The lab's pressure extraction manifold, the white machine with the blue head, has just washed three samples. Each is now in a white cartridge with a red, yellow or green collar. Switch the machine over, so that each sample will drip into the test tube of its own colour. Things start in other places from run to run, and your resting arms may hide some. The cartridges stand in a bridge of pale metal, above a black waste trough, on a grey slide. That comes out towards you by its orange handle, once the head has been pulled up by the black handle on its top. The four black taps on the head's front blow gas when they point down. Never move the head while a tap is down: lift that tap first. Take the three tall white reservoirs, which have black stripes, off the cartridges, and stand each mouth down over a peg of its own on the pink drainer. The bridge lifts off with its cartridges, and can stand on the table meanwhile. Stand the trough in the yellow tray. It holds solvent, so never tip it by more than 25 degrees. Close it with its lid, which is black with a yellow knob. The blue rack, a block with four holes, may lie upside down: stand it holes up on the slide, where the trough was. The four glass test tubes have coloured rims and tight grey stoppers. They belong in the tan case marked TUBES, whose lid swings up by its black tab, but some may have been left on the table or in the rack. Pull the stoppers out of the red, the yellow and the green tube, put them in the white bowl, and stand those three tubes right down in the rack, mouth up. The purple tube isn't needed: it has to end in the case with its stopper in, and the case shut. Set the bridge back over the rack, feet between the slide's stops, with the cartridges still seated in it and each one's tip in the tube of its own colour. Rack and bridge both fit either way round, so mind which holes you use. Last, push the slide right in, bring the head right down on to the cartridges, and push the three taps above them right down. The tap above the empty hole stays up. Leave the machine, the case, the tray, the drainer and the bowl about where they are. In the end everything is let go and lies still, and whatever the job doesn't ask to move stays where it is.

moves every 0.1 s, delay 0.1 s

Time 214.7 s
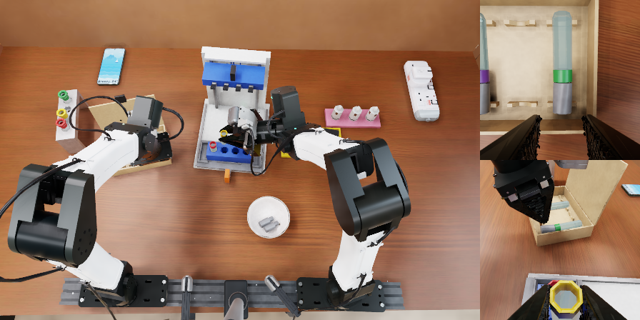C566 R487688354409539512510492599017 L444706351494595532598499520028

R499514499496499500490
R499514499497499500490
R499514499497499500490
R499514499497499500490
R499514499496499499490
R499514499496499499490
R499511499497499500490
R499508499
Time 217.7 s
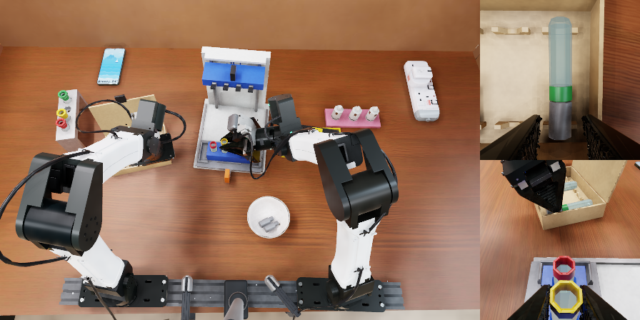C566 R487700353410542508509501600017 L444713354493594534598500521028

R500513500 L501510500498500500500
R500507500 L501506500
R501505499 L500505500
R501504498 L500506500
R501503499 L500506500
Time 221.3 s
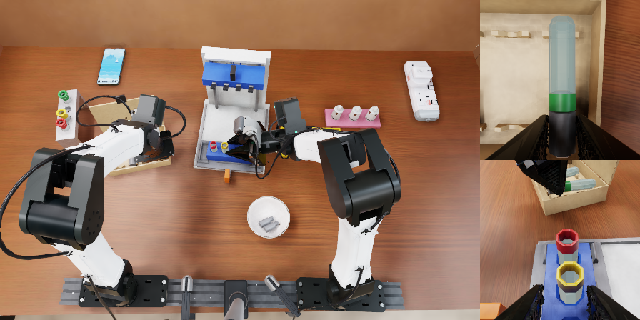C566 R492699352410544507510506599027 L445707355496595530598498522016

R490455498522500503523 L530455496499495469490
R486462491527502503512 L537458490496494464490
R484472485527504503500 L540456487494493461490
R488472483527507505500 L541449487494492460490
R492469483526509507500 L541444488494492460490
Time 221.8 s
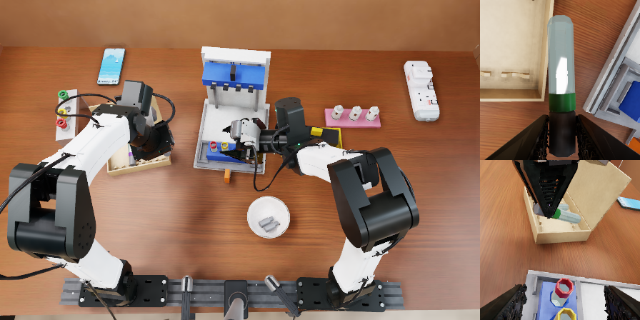C566 R487685348408533522511468594050 L455696348529594517588467534016

R496463480524510509500 L540439486493491460490
R499460478523511511500 L539435485491491460490
R502461478520510512500 L535431485490491460490
R503464479517510513500 L533428486491492460490
R502480488511509510500 L528430486492493463490
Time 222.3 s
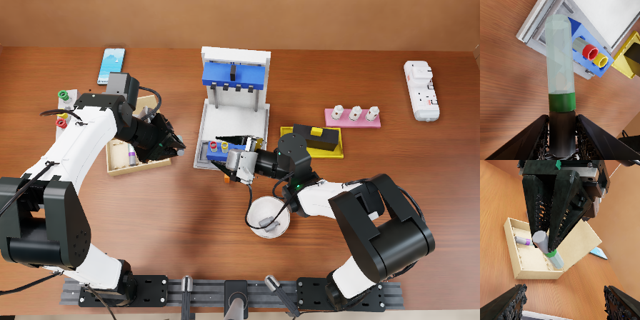C566 R484671335407508536524440576050 L466679341565576505562443554016

R499494494506508507500 L524432487492493466490
R494496507504506506500 L519447486492494470490
R489497515502505504500 L515460485492495474490
R494500512500504502500 L510478490494496480490
R498499506500504501500 L506493494495497485490
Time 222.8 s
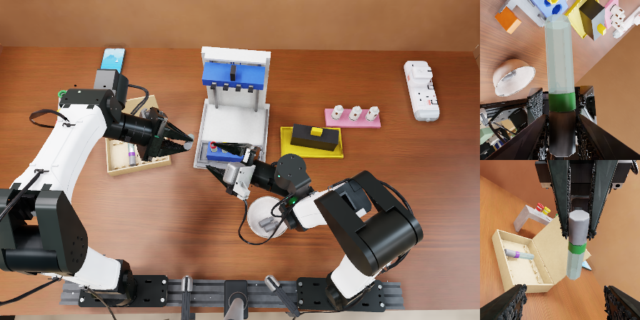C566 R482672333408502540530437572050 L472666337584554501539437567016

R501497505500503501500 L504501494497499492490
R501496504500503501500 L505505495498500497490
R501496504 L504503495
R501496504 L502502496
R501496504 L503501495
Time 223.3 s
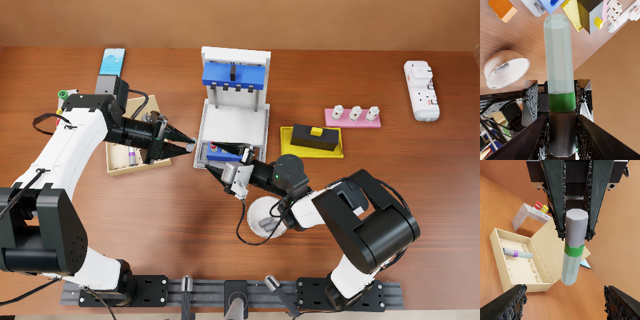C566 R482672333409502541531437572050 L473667337586551501536438569016

R501496504 L503501495
R501496503 L502501496
R501496503 L503500496
R500496503 L503500496
R501496502 L503500496
R501496503 L502500496
R500496502 L503500496
R500496502 L502499496
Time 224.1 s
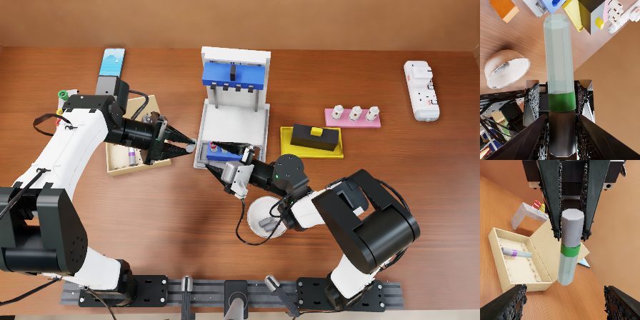C566 R482672334409502542532438571050 L473668336586551501536438570016

R500496502 L502498496
R501496502 L502498497
R501496502 L502498497
R500496502 L502498497
R500496502 L502498497
R500496502 L502498497
R500496502 L502498497
R500496502 L502497497
R500496502 L502497498
R500496501 L502496499
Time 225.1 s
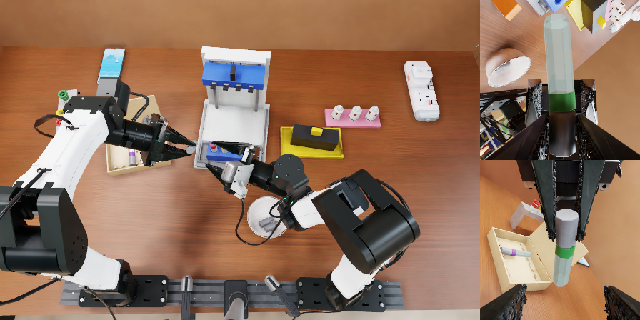C566 R482672334409502542532438571050 L473668336586550500536439571016

R500496501 L501496500
R500496501 L501496500
R500496501 L501496500
R500496501 L501496500
R495487504501501502500 L501496500
R491478506 L501496500
R487476507499502502500 L501496500
R486477507497503502500 L500497500
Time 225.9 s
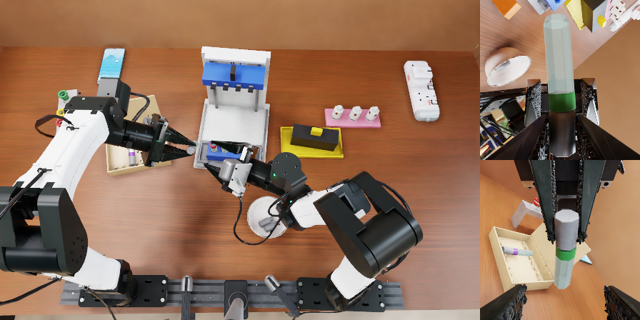C566 R480670335410504543532440573050 L473668336587550500535439571016

R483491509495503500500 L500497500
R482501512495502499500 L500497500
R480501514498502500500 L500497500
R479504514 L500497500
R481504512 L500498500
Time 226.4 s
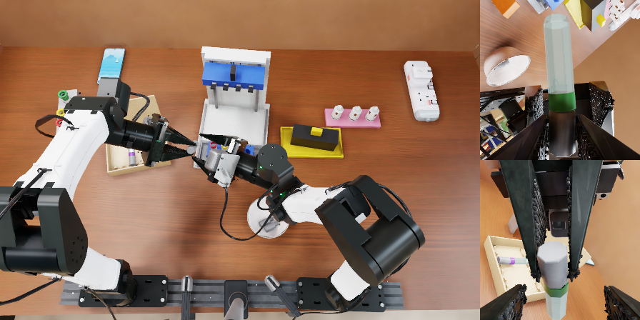C566 R473670338411507544533444576050 L473668336587550500535439571016

R483501512 L500498500
R491505507 L500498499
R498511501498501499500 L500498499
R500511499 L500498499
R500509499
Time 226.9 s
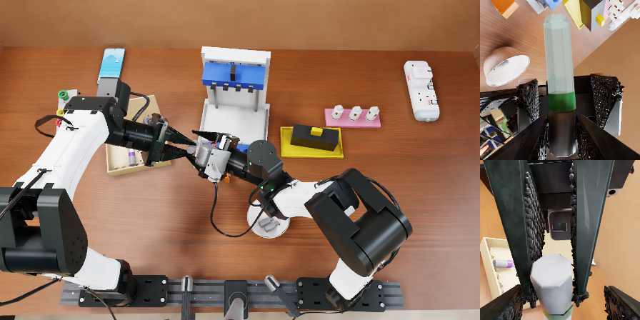C566 R470670340411507545534444576050 L473668336587550500535438570016

R500510498
R500509498
R500510498
R501510498
R501510498
R501510499
R500509499
R500509499
R500509499
R500509499
R500509499
